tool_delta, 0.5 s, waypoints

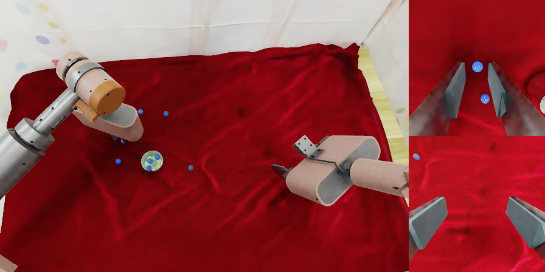R 195 582 184, -31 87 39, 77 -1 64, 67. L -192 664 264, 0 100 1, 94 0 -34, 24. Camera 695, 2 93 38, 100 -2 0

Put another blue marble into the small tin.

R500500500500500500501 L500501519500500500483
